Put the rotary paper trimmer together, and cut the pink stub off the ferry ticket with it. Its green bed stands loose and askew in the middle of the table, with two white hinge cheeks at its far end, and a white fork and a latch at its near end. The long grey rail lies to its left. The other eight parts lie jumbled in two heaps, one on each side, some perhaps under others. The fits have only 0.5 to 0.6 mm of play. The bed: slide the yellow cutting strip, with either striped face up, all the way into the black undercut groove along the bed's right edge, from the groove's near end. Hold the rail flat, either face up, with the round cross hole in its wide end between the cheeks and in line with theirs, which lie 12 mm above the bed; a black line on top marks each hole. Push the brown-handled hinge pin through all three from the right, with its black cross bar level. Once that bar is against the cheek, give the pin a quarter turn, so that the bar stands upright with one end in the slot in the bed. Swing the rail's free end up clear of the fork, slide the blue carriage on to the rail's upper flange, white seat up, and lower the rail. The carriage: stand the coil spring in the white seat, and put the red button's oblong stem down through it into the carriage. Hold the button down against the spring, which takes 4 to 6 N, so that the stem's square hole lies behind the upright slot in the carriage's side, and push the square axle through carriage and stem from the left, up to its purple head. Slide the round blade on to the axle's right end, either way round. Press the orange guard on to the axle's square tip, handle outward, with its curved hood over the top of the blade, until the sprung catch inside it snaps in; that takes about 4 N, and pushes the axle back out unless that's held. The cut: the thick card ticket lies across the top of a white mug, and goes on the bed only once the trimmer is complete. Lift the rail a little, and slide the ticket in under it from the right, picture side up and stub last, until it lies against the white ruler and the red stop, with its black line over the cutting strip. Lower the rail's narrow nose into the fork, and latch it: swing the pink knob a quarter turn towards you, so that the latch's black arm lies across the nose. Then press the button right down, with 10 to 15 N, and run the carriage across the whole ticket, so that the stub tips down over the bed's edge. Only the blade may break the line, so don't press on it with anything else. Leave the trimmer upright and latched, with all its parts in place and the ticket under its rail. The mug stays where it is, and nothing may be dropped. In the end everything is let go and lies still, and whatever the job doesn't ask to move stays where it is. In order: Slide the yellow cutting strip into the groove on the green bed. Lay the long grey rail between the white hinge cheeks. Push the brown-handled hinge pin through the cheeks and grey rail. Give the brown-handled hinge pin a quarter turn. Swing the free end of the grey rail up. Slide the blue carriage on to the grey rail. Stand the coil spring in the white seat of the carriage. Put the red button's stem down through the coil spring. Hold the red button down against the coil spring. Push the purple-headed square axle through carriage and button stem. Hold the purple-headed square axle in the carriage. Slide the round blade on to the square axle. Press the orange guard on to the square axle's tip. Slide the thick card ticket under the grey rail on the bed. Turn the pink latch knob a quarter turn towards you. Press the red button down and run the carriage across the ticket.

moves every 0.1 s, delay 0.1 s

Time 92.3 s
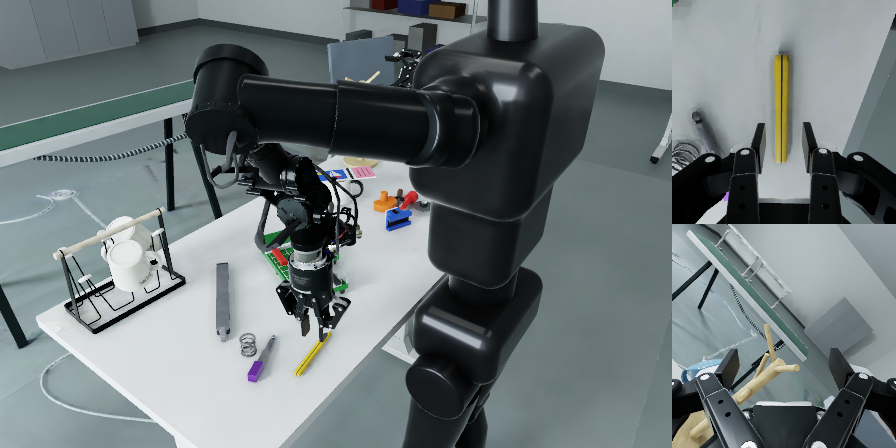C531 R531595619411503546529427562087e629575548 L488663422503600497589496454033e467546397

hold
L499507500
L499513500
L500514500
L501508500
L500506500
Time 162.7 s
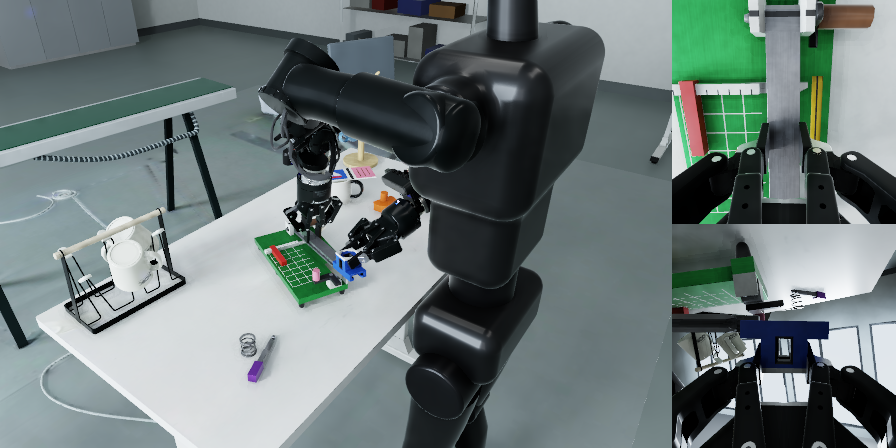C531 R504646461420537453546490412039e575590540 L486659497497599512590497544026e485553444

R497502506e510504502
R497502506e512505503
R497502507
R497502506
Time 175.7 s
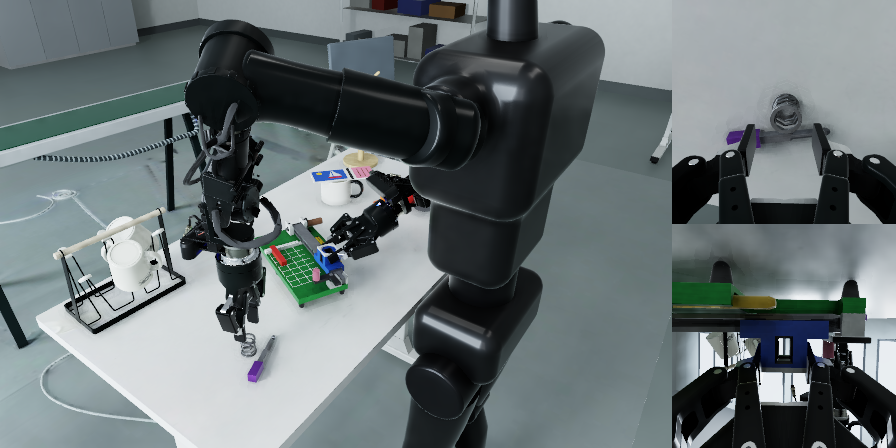C531 R494656479416537460545505411039e579592541 L459661423502600502533498594049e468538399

R502502498
R502502498
R502502498
R501502499
hold
R500500500
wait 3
R500500500500500500514
R500500500500500500513
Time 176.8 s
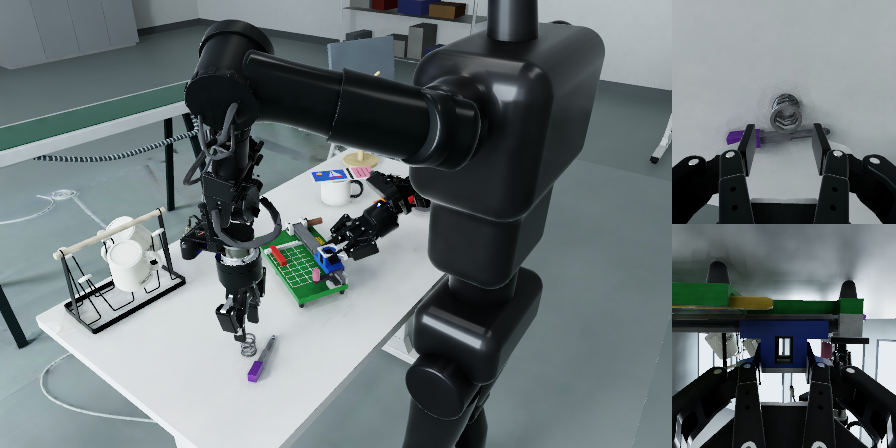C531 R494656479416537460545505411041e579592541 L459661423502600502533498594049e468538399

R500499500500500500508
hold
hold
hold
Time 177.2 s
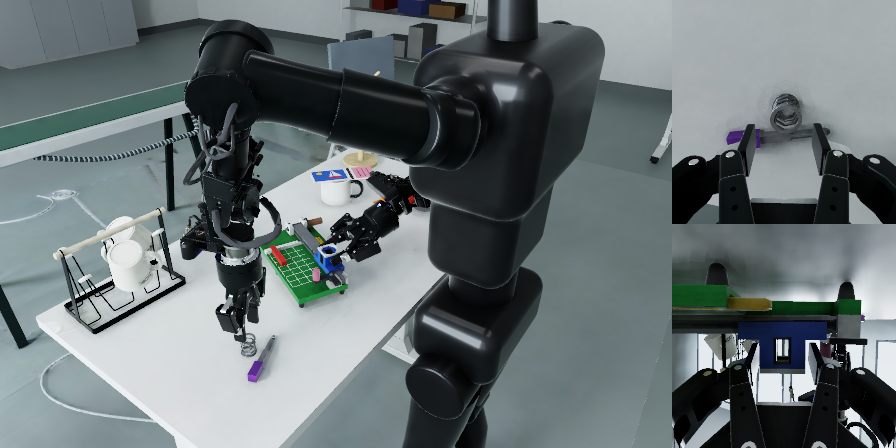C531 R495656479417538460545505411051e579591541 L459661423502600502533498594049e468539399

R504486503 L500509500
R509472506 L500518500
R511467508 L501521500
R514478517503499497507 L501517500
R517488526506497494507 L501514500
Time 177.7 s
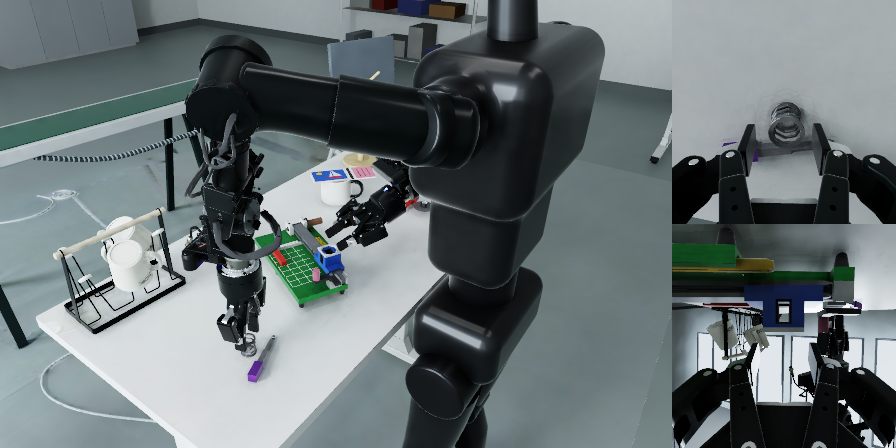C531 R499647481417539460545505411052e582585547 L459667423502600502533498594049e467543401

R517493528506497494500 L501512500
R517497529506497493500 L501506500
R518501531507496492500
R517501532508496493500
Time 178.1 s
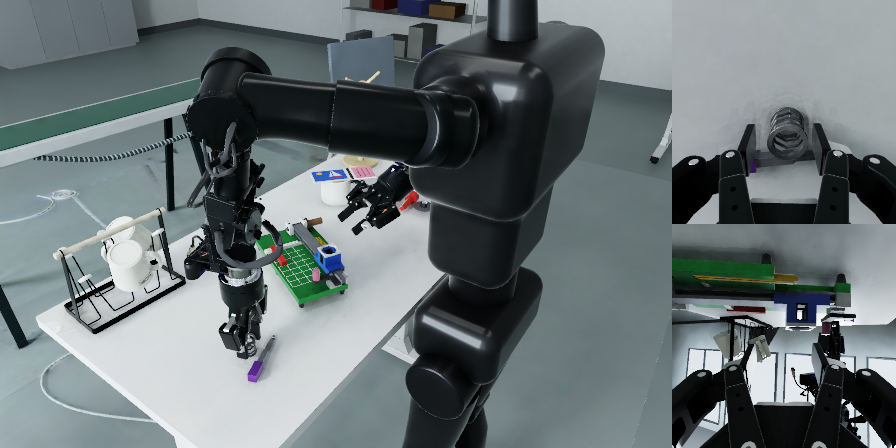C531 R507644492424551459551507414058e587573554 L459671422502600502533498594049e467547403

R517502532508496492500 L500500501500500500460
R518502532507496492500 L500500501500500500460
R517502532507496492500e516480506 L500500501500500500464
R517503532508497492500 L500500500500500500471
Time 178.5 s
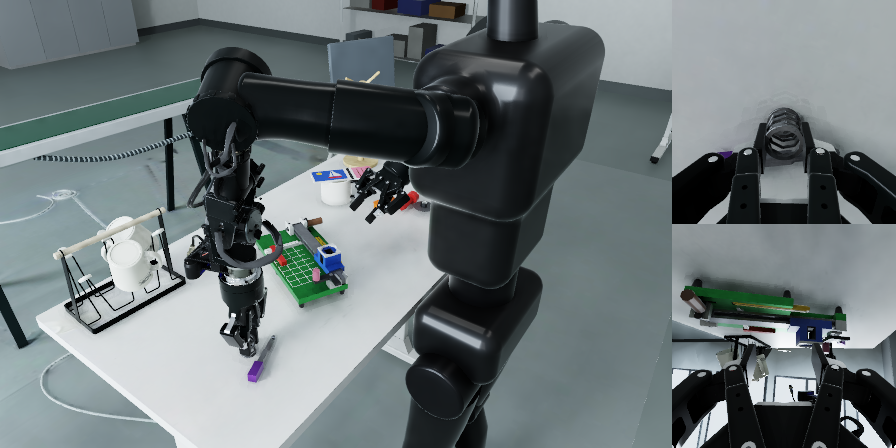C531 R515645505434564460557509419058e593562558 L459671423502600502533498594030e467547403

R515501533508497493500 L500500500500500500471
R517501532508496492500 L500500500500500500471
R517502534508497492500
R517502534508497493500
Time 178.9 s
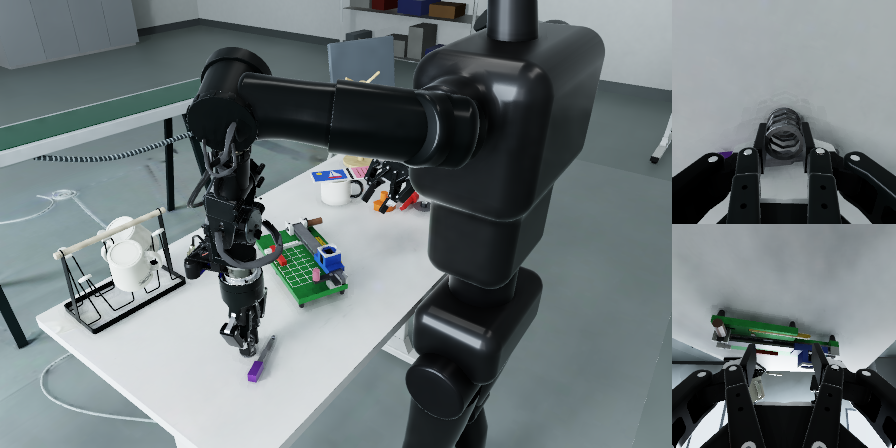C531 R522646517445575464563510423058e597555559 L459671423502600502533498594030e467547403

R517502533508496492500
R517502533508496492500
R516502534508497492500
R517503534507497492500
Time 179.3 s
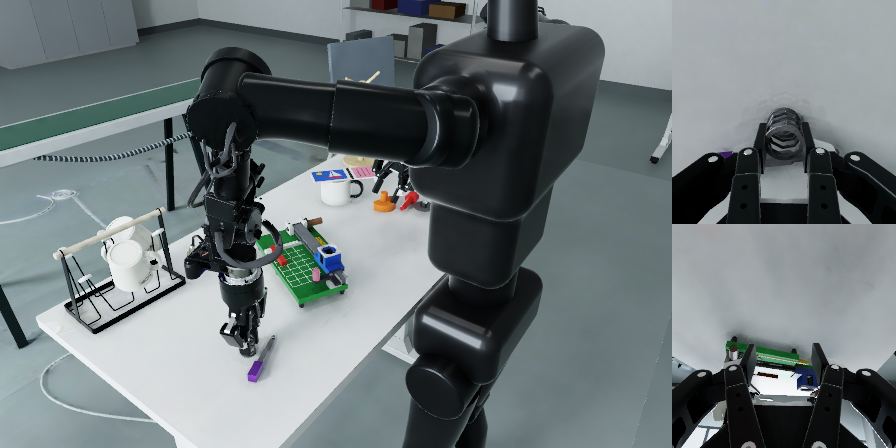C531 R530647530457585469569509428058e600549559 L459671423502600502533498594030e467547403

R516502533507496493500
R517502533508497492500
R517502533508497492500
R517502533508496492500
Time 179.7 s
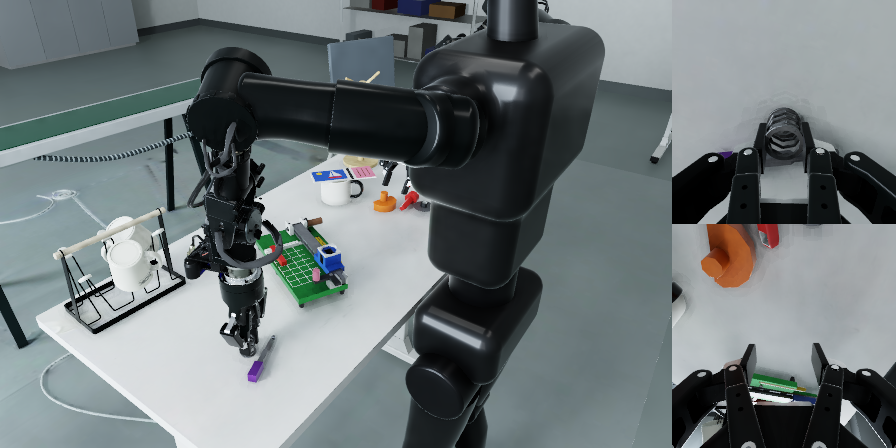C531 R538648542469592476574508433058e600545558 L459671423502600502533498594030e467547403

R518502533508496492500
R517501532507497492500e488487497
R517502532507497492500e484486496
R516503532508496492500
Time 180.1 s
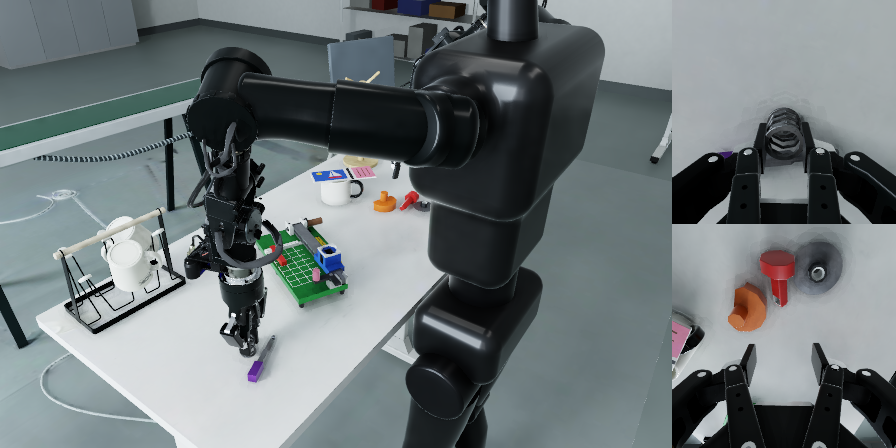C531 R546649555482597484578505438058e598542558 L459671423502600502533498594030e467547403

R515503527507496493500
R509502518505497496500
R505508511503498497500e484497497
R504512507501499498500e479499496
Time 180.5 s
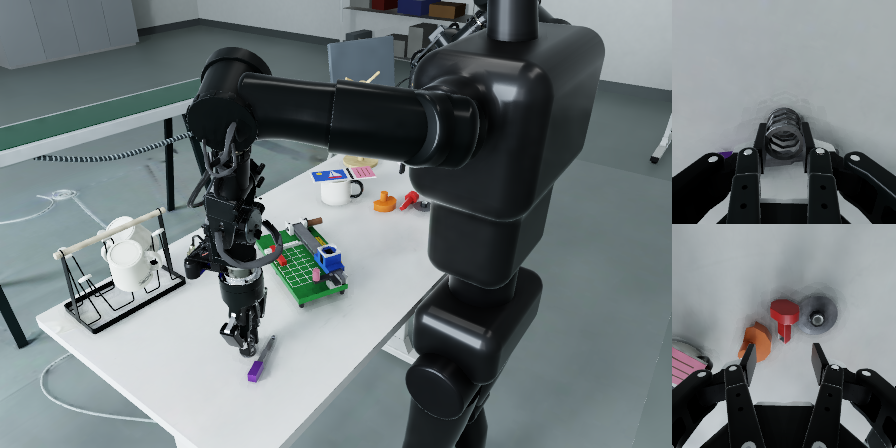C531 R551650564491599492581503442058e594540557 L459671423502600502533498594030e467547403

R504512508502499498500
R503510507
R502509504501499499500
R502508503e484499496
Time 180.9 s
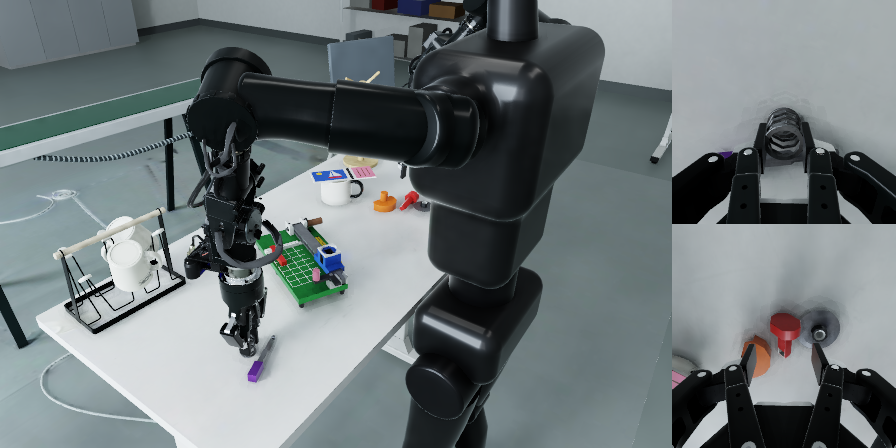C531 R552654566493600493582502442058e589540556 L459671423502600502533498594030e467547403

R501507503501499499500e482498495
R502506505502498498500
R501506504
R501505502
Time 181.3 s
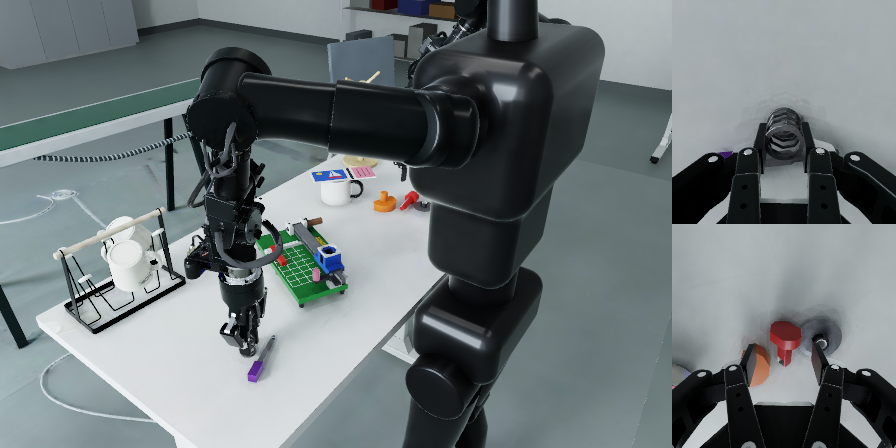C531 R553657568495600494582501443058e584541555 L459671423502600502533498594030e467547403

R500502501e493499497
Re493498497
hold
hold
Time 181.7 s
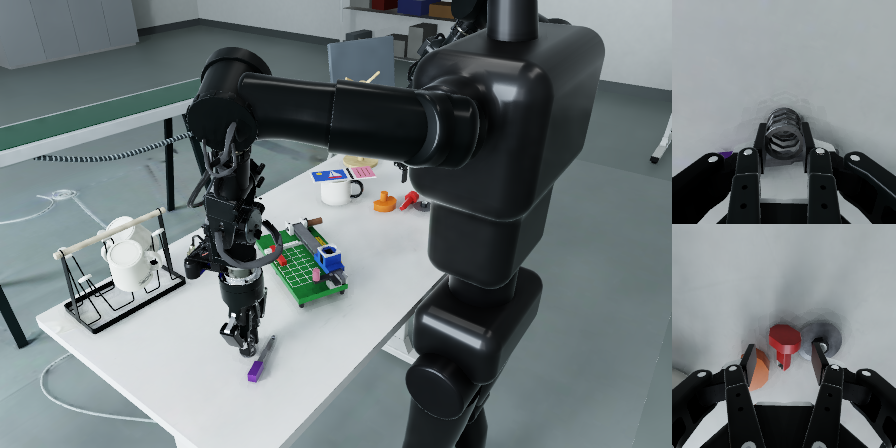C531 R554658568495600495582501443058e582541555 L459671423502600502533498594030e467546403

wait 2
L500480500
L500461500
L506457516501505501490
L514463530502510501490
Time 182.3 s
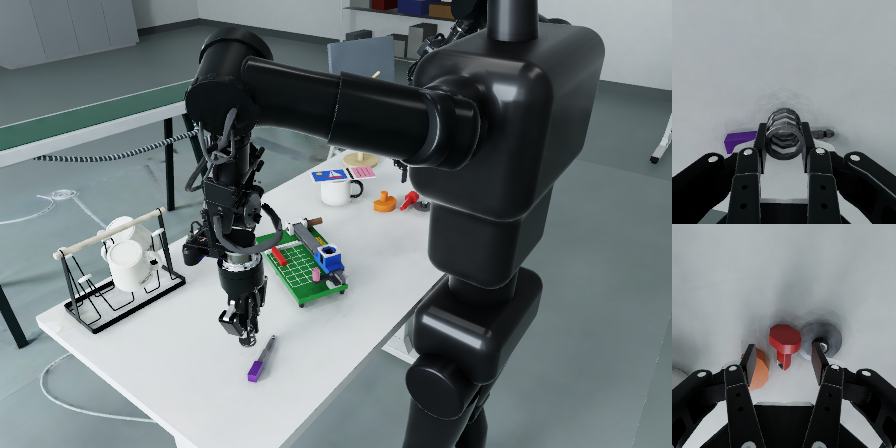C531 R554658568495600495583501444058e582541555 L460661423502600501535499594030e468540401

L519476535502512500490
L518487533501512500490
L519492531500512500490
L513494521500508500490
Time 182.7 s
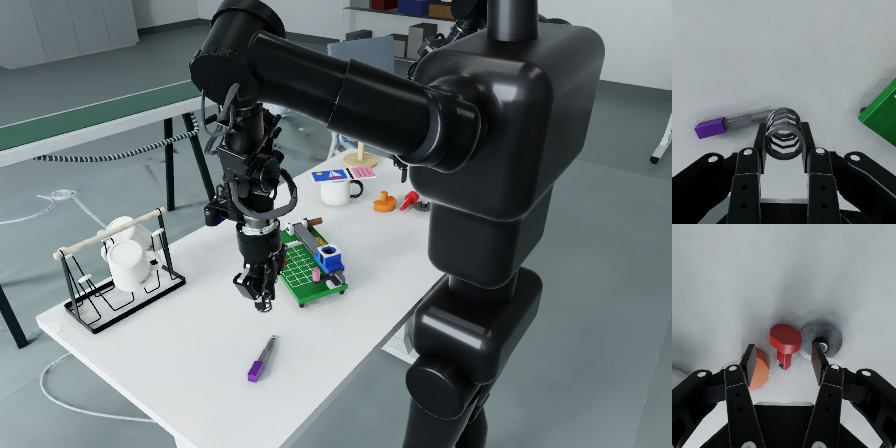C531 R553658568495600495583501444058e582541555 L468653435502600502549497587030e470533405

L513494521500508500490
L517493525500510501490
L520492531501512501490e510491532
L513495520500508500490e510492525
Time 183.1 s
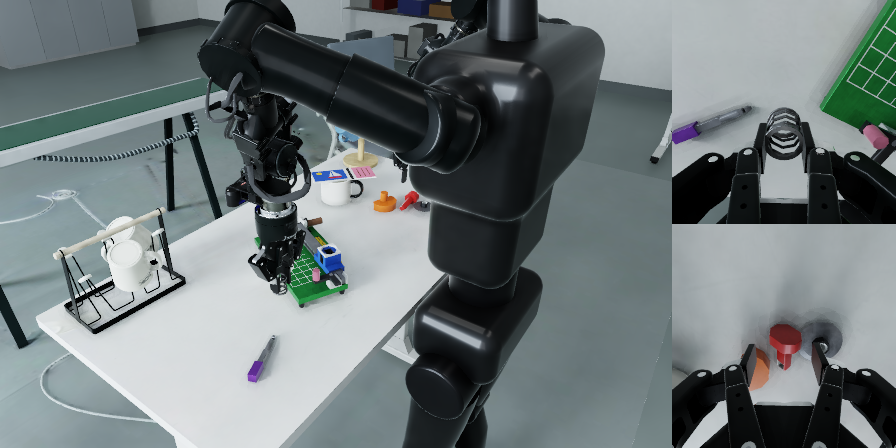C531 R553658568495600495583501444058e582541555 L474650445502600502560497580030e472532413

L512495521500509501490
L515494526500510501490
L519492531500512500490
L512494521500508500490
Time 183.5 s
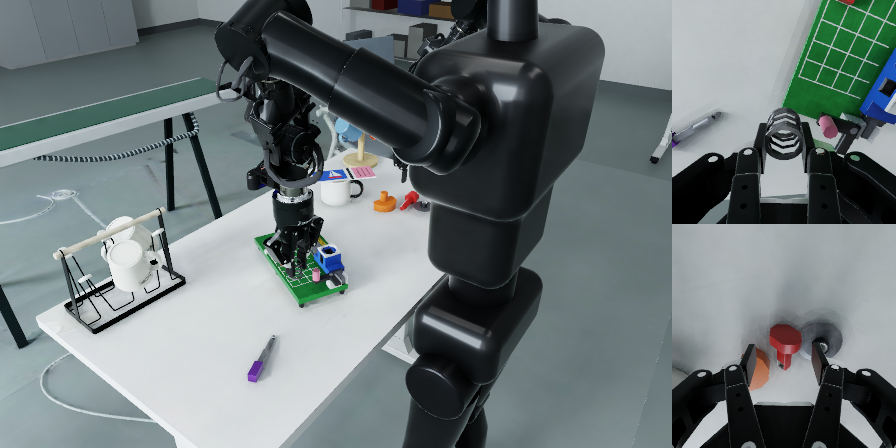C531 R553658568495600495583501444058e582541555 L481648454503600501570497571030e476529423

L512495521501508501490e514494521
L515494526500510501490e517493525
L519492531500512501490
L512494521501508501490
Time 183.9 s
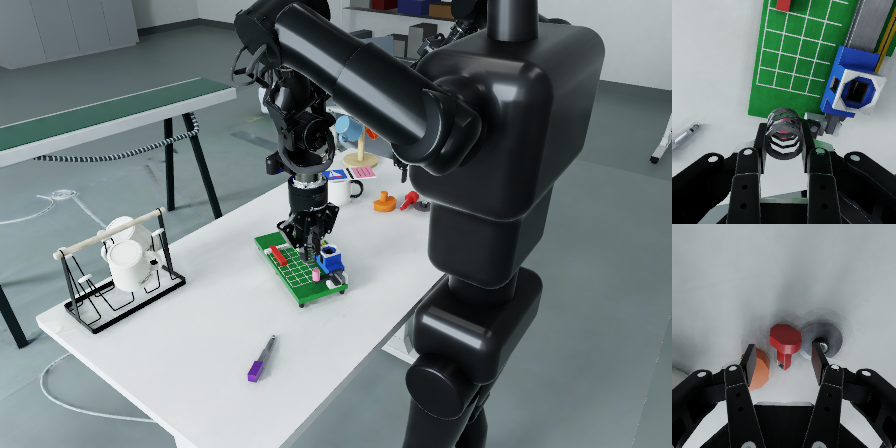C531 R553658568495600495583501444058e582541555 L487646464503600501579497561030e481528431

L511496519500507500490
L512497521500508500490
L513497522501508501490
L510498517500507501490
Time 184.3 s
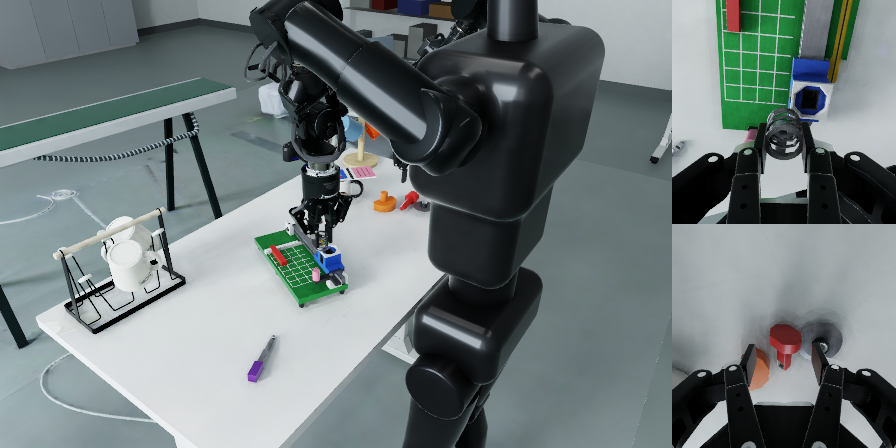C531 R553658568495600495583501444058e582541555 L493645472503600502585497552030e485529437

L508498514500506500490
L503499508500503500490
L501504504
L501507502
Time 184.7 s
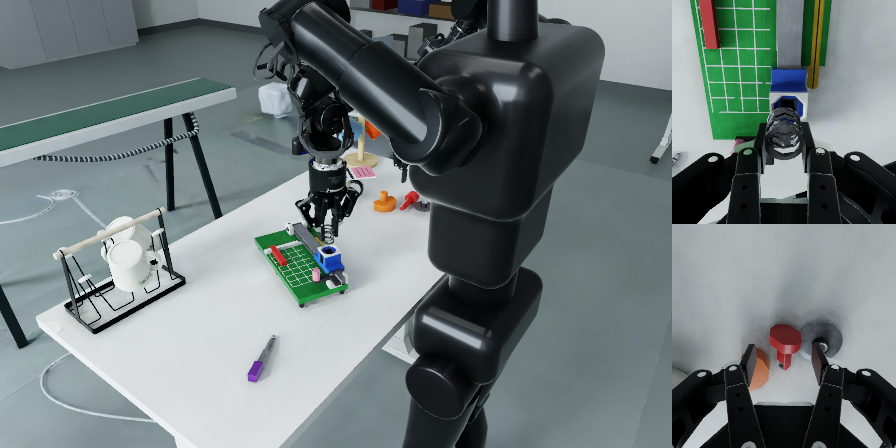C531 R553658568495600495583501444058e582541555 L495644477502600501588497546030e488530440

L502508501
L501508501
L501508501500501500490
L500507501
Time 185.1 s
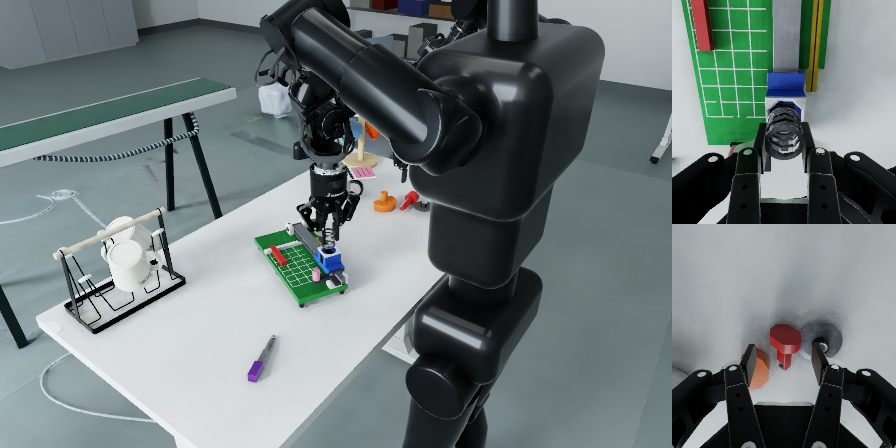C531 R553658568495600495583501444058e582541555 L496647477503600501589497546030e488532441

L500506501e495508499
L500503500e495506498
hold
hold
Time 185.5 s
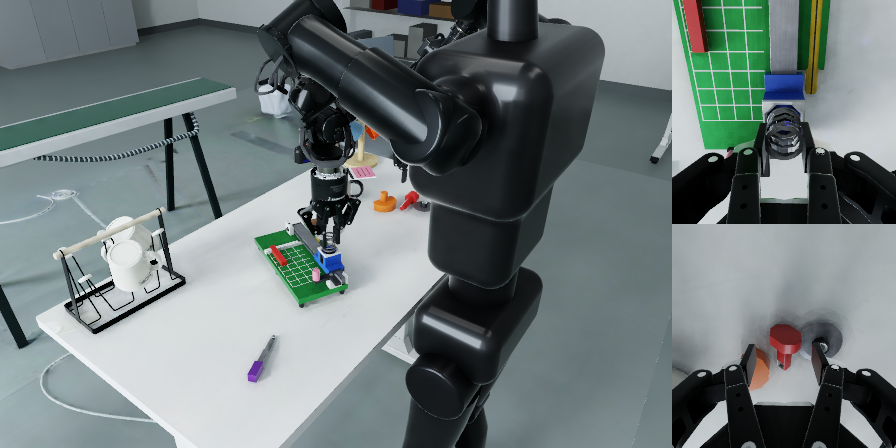C531 R553658568495600495583501444058e582541555 L496649477503600501589497545030e487534441

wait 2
L500503500
L500505500
L500506500
L500507500
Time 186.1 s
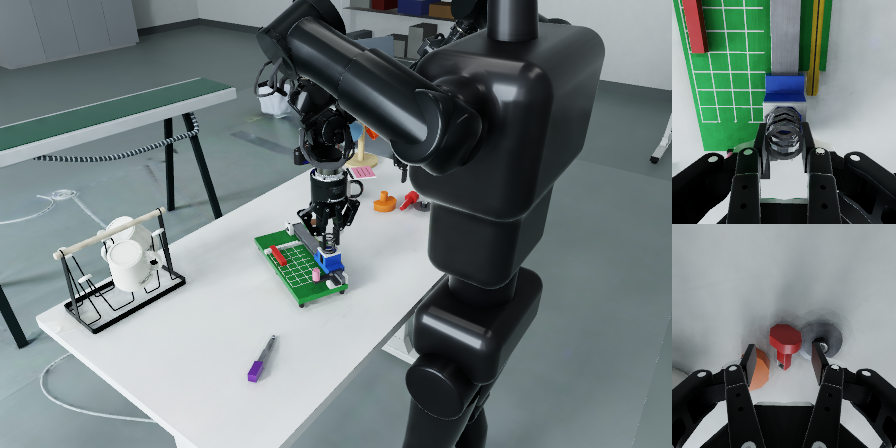C531 R553658568495600495583501444058e582541555 L496650477503600501589497546030e486535441

L500505501
L499502502
L499501501
L499501499
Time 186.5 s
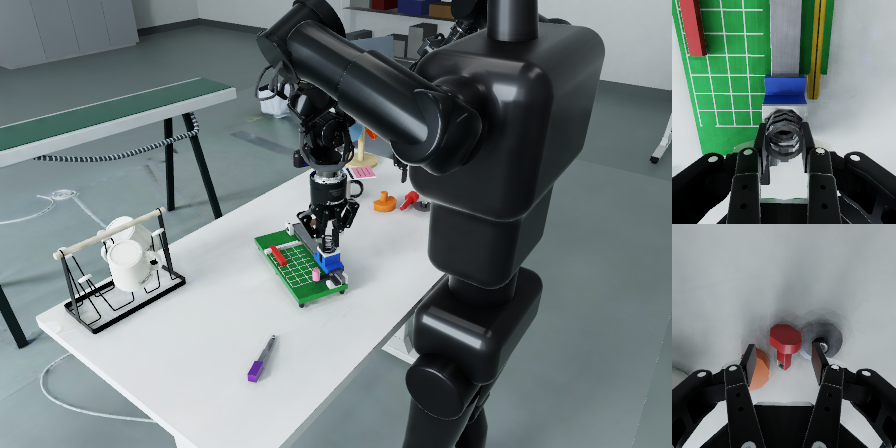C531 R553658568495600495583501444058e582541555 L496652478503600501589497546030e486536442

L500500497
L500500496
L501500497
L502500498
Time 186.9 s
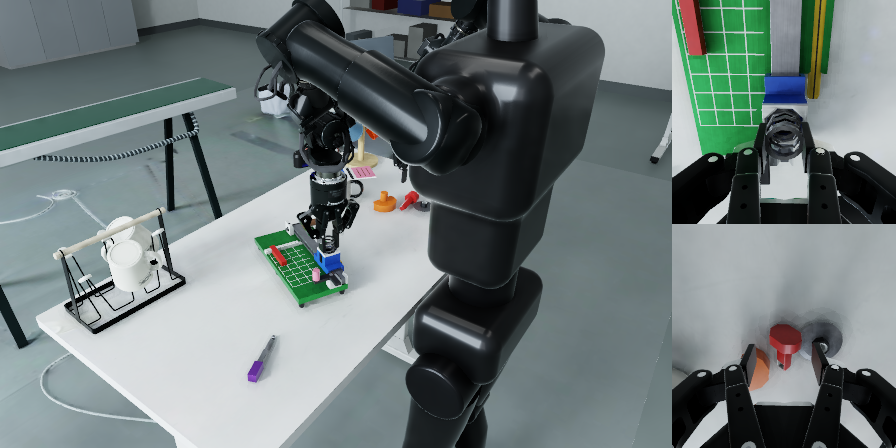C531 R553658568495600495583501444058e582541555 L496652477503600502589497546030e486536442

L503500500
L503500501
L501500502e498503499
L500500503e498503499
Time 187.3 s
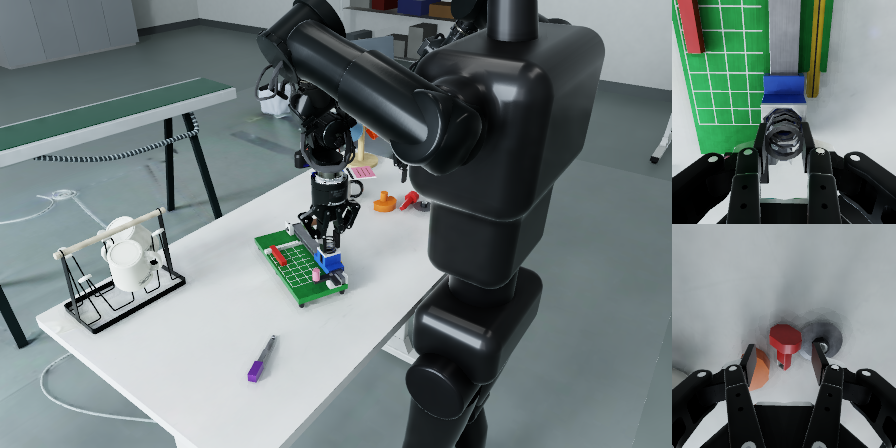C531 R553658568495600495583501444058e582541555 L496652477502600501589497546030e486536442

L499501500
L499500498
hold
L500499499
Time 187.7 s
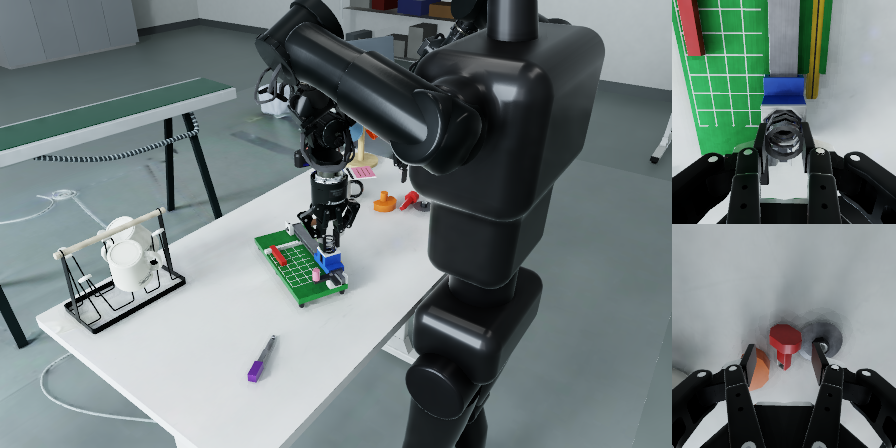C531 R553658568495600495583501444058e582541555 L496652478502600501589497546030e485537441

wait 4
L500500499500500500515
L500500499500500500515
L500500500500500500513
hold
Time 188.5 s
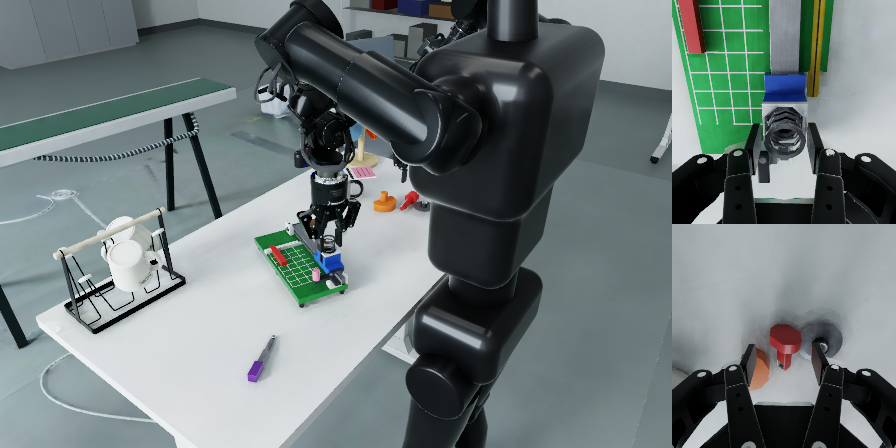C531 R553658568495600495583501444058e582541555 L496652477503600501589497546042e485537441

hold
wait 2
R500508500500501500500 L500485500
R500517500 L500470499
R501521499500502499500 L498463500500499501500
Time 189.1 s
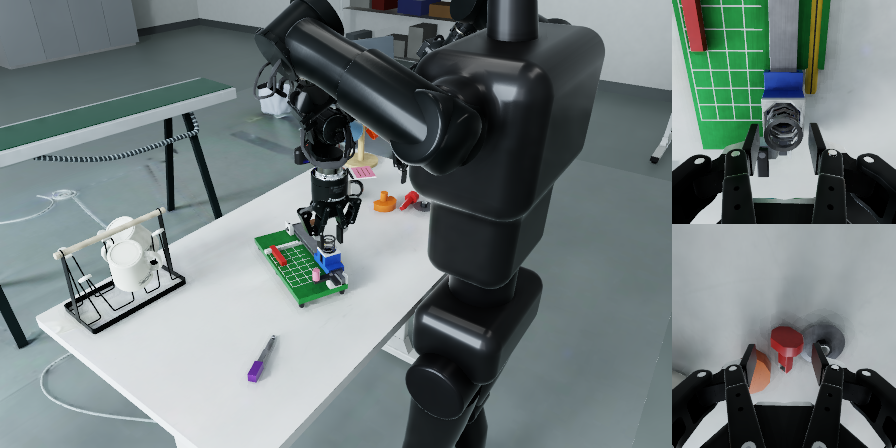C531 R553659569495600495582502443058e582542555 L496650477503600501589497546044e486535441

R501513499 L497477500
R500512499 L494491493501492500492
R499515500 L493498482500485498492e499489490
R501510499 L490501479500482498495e499490490
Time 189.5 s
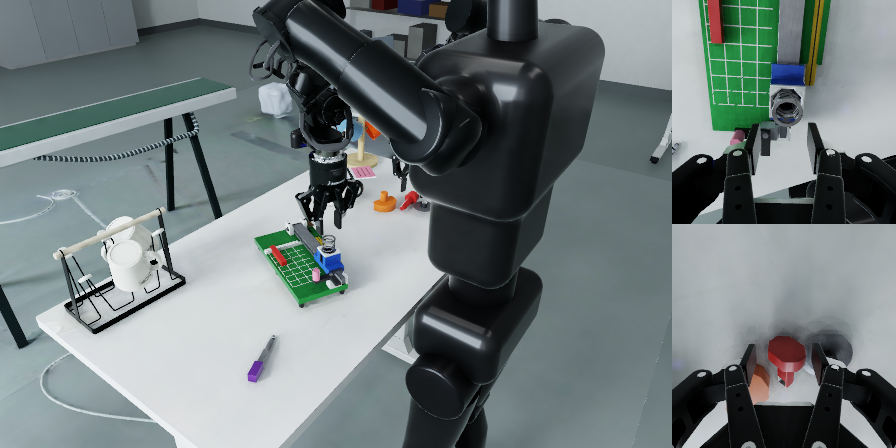C531 R554666568495600495581501442058e579547555 L495640475504600502584496554040e486527436

R500503499e493501497 L490502480500482499500
R499501499500500501460e493498497 L491503479500482498500
R501500501500499500460 L491504478500482498500
R502500499500500499460 L491505478500482498500
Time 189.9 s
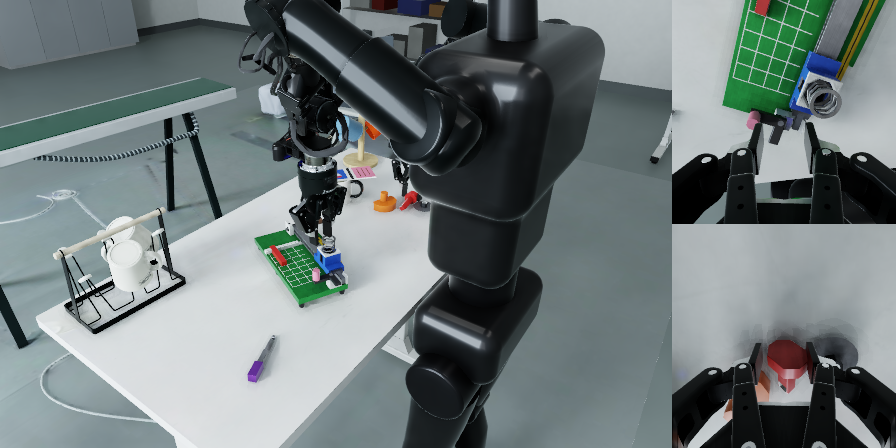C531 R553668568494600495581502442042e577549554 L491641467505600504567494574037e484524431

R501500499500500500463 L492505478500482497500e497496491
R500500499500500500463 L492505479500481497500e498495491
R500500499500500500463 L490503479500482498500
L492503479500482498500
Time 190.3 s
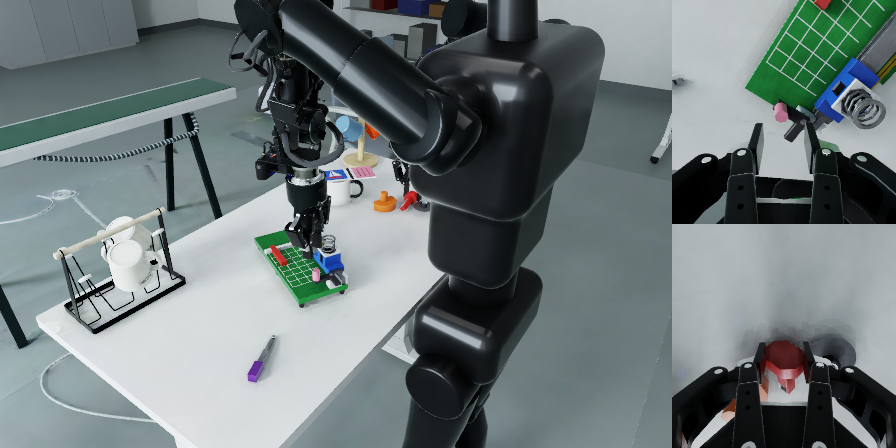C531 R553668568495600495581501442038e577549554 L488643459508600506544491589037e481523426

L492505479500481497500
L493505479500482497500
L492505478500482497500
Re494499497 L493505478500482497500
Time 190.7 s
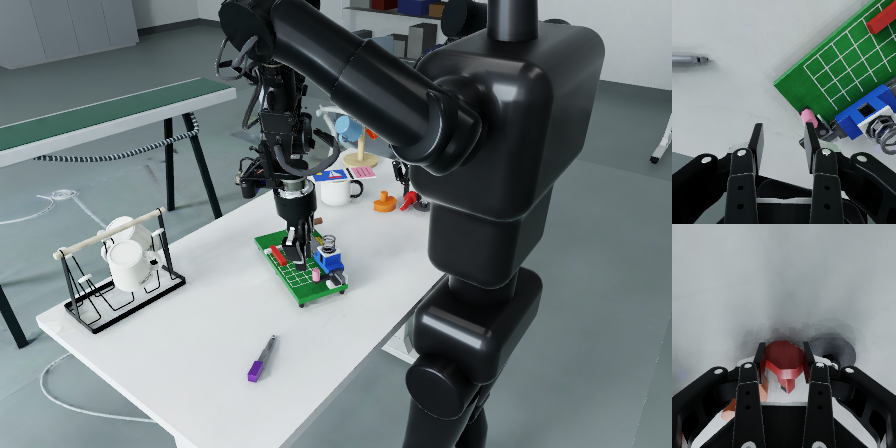C531 R553668568495600495581501442038e577549554 L484644452509599509519490598037e478524419

Re493499497 L493505478500481497500
L493505479500481497500
L493505479500481497500
L493505479500482497500
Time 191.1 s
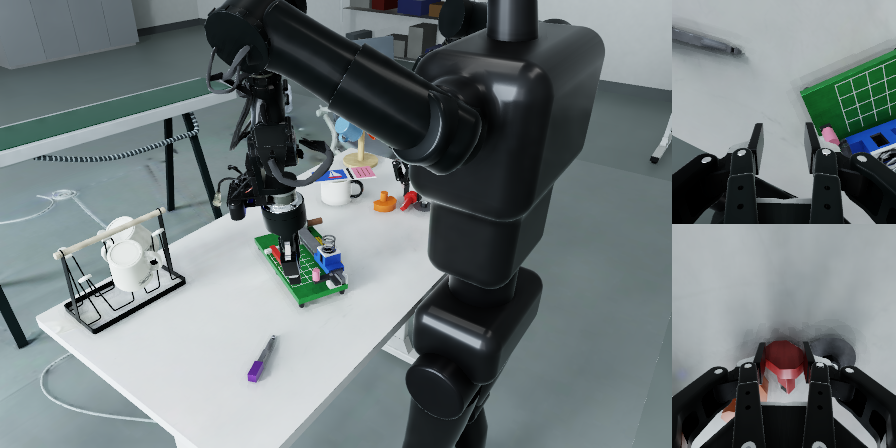C531 R554668568495600496581501442038e575548553 L480646444510599512491489599037e475525410

L493505478500482498500
L493505478500481498500
L494505478500481497500
L493505479500481497500
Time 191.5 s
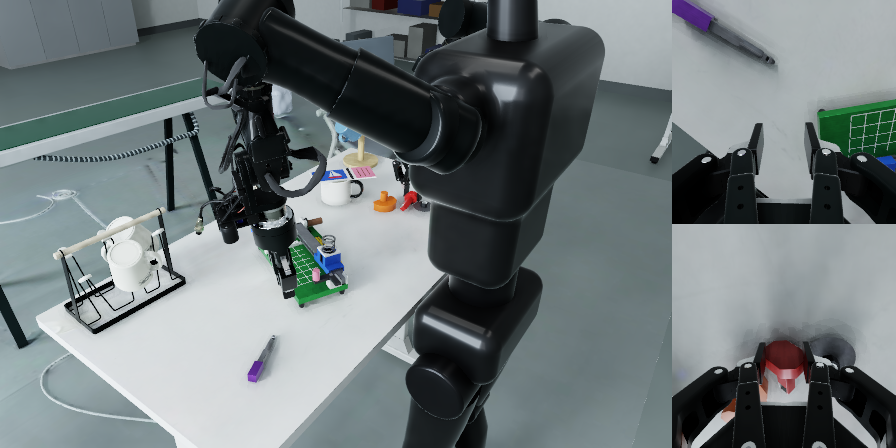C531 R554668568495600495581501442038e575548553 L477647436509599515465489593037e473526402

L493504479500481497500
L492504479500482497500
L491505479500482498500
Re494500497 L491505479500481498500
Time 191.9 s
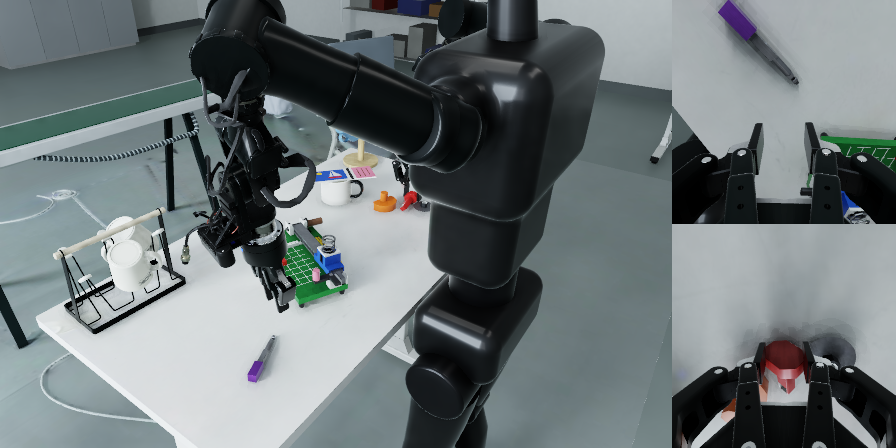C531 R554668568495600495581501442038e575548553 L473649428509598517441491580037e472528393

Re494500497 L492505478500481497500
L492505478501481497500
L492505478500481498500
L492505479500481498500
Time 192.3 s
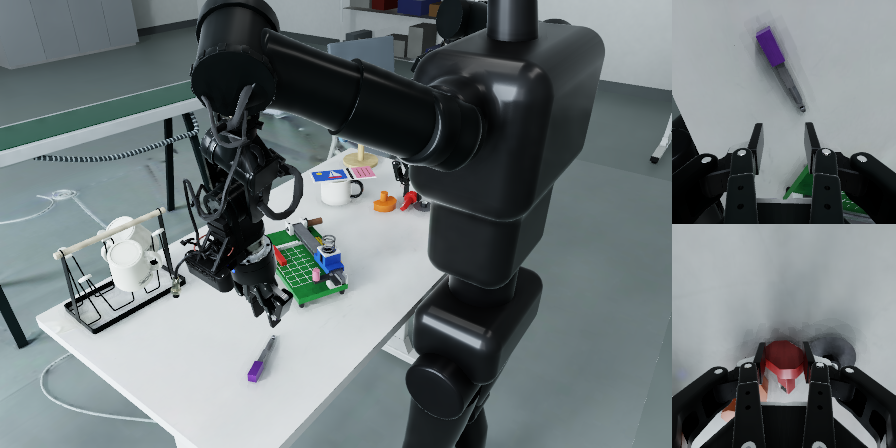C531 R553668568495600495581501442038e574548553 L469650421507598520421493561037e473529385

L492505479500482497500
L492506478500481497500
L493506479500481498500
L497504486500489499500
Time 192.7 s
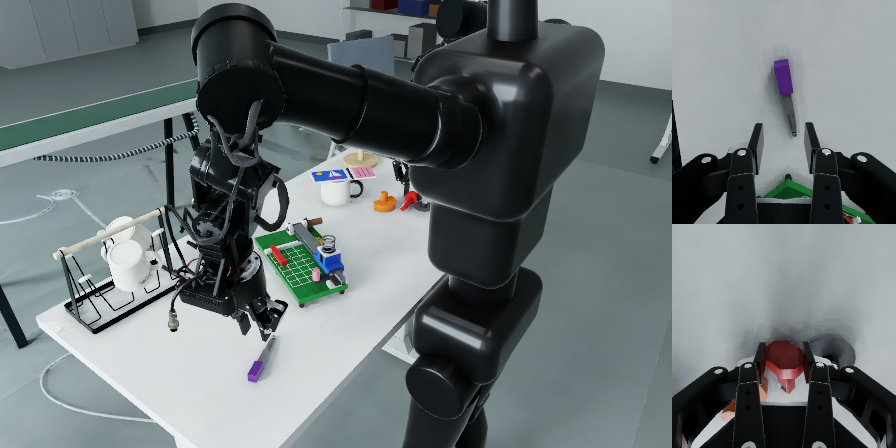C531 R554668568495600495581501442038e574548553 L465652413504597522407496537037e474532378

L499509493500496499500
L499513496500497499500
L501514496
L501512497499498499500
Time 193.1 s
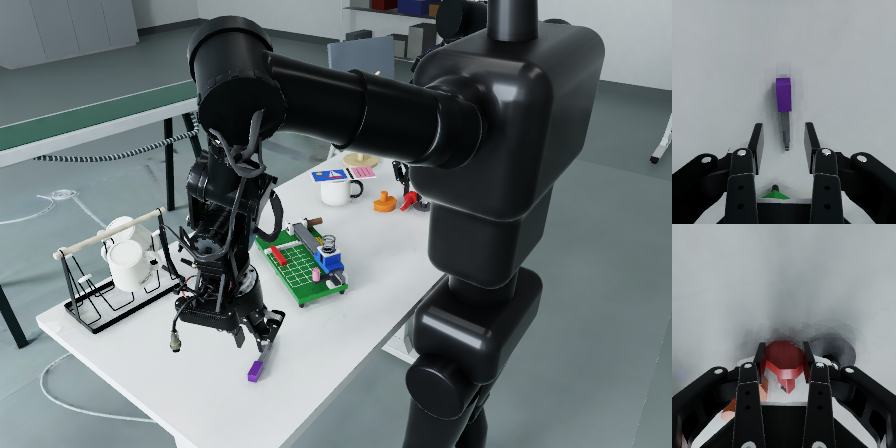C531 R554668568495600495581501442038e574548552 L464656410503597523404496529037e474534377

L501510498
Re495500497 L501509498500499499500
Re494500497 L501508498e498507499
L501508497500498500500
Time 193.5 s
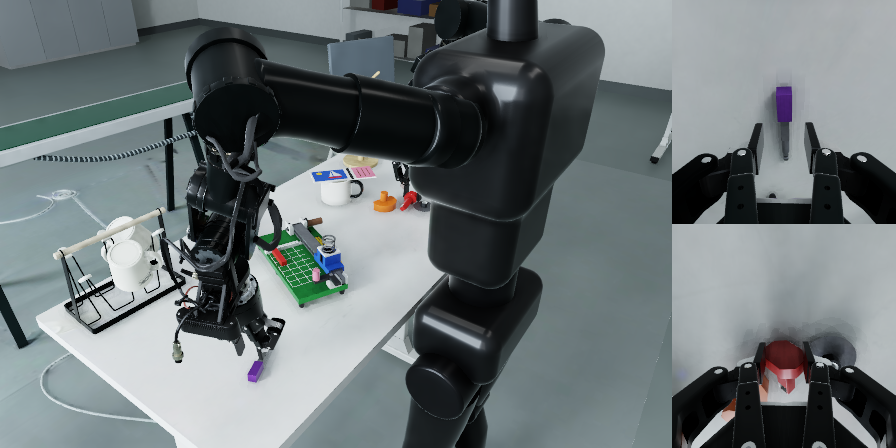C531 R553668568495600495581501442038e573548552 L464659410503597523404497527037e472537379

L501508497
L502505497
L502502499
hold
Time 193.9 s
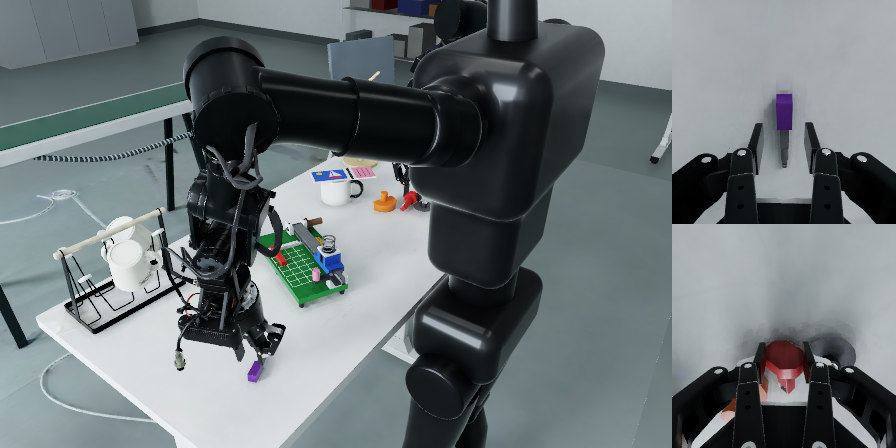C531 R554668568495600495581501442038e572548552 L463662409502597523403497525037e472539378

hold
hold
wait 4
R500482500
R500464500
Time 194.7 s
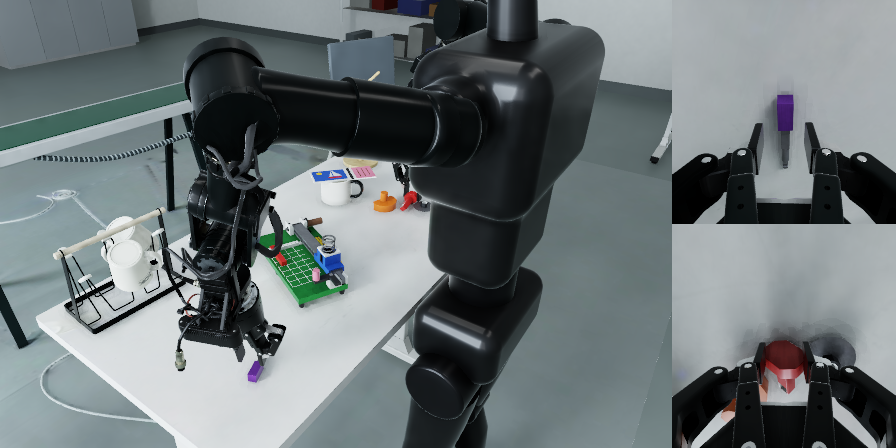C531 R553667568495600495581501442038e573546552 L464662409503597523403497525037e472539379

R497463494502497504490
R495470485504493507490
R494485477504491509490
R492497474505489511490
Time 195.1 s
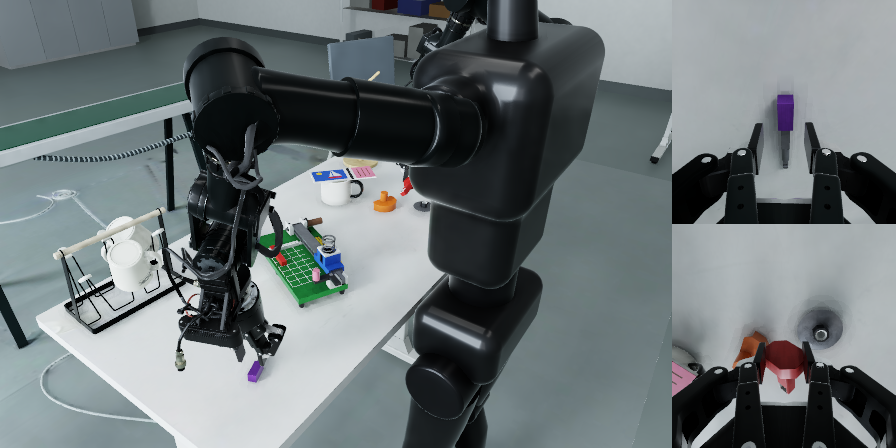C531 R551654564488599499585510448038e576534550 L464662409503597523403497525037e472539379

R494503471505489511490
R494502471505489511490
R494502471505489511490
R495503471505489511490
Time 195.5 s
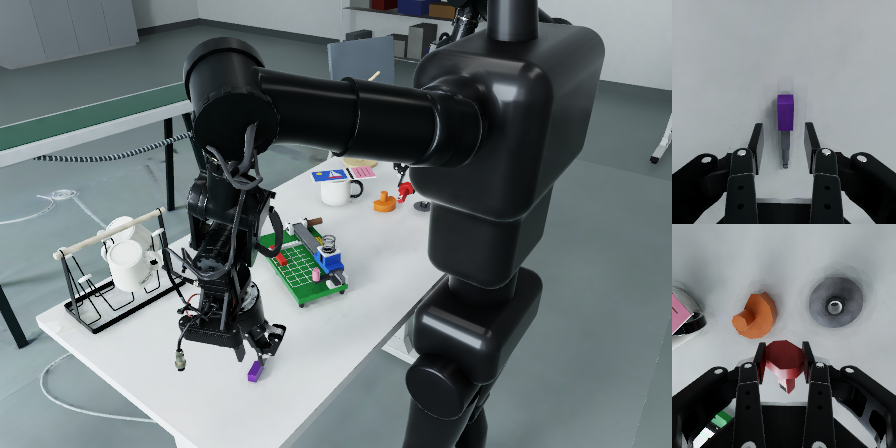C531 R547654553470595505589530465038e577532550 L464662409503597523403497525037e472539379

R495505470505489511490
R493506470505489510490e482520497
R497505481503493505490e484512495
R502512491501496501490
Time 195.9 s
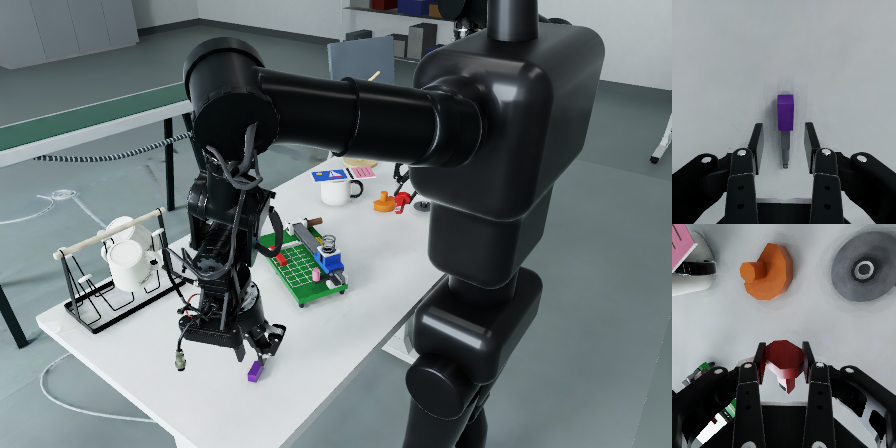C531 R543655542454589506587546482038e573538550 L464662409503597523403497525037e472539379

R500517496501498502490
R499518496
R499513497501499501490
R499510499
